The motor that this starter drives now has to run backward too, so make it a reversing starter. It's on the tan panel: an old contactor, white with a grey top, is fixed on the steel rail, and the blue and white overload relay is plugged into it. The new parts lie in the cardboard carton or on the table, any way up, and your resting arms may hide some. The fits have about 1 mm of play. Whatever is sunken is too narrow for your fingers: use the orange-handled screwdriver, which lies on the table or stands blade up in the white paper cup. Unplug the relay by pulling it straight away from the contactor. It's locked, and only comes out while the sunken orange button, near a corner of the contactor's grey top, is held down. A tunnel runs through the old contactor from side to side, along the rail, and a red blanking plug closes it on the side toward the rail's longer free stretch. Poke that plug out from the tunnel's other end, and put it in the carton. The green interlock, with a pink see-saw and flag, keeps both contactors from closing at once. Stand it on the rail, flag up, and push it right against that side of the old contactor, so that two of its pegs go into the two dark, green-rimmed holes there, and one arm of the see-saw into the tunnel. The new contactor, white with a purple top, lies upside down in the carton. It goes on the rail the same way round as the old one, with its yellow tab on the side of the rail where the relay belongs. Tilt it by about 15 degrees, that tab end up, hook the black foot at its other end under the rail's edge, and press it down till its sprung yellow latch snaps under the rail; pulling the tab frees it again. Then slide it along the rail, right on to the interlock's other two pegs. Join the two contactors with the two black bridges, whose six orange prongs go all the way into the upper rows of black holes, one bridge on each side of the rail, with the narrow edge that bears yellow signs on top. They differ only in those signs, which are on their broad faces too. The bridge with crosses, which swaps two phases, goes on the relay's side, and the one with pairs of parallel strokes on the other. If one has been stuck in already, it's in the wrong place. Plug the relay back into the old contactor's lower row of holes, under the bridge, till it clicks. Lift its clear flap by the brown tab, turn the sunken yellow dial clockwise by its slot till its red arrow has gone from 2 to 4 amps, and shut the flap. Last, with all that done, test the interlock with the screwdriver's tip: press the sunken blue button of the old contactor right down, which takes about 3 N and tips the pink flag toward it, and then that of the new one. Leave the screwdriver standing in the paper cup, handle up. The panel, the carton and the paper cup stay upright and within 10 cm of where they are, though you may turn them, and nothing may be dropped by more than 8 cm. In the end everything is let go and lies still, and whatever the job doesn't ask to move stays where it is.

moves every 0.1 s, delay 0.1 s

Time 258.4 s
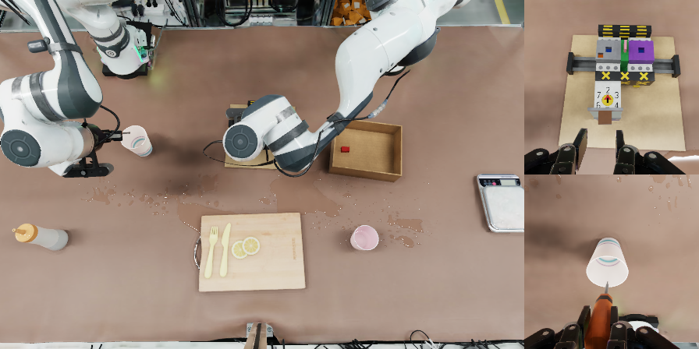C570 R387710358497585552400501493022e365605430 L487728358500591541600502497031e579652403

L500490497
hold
L500503502
L501505501
L501505501
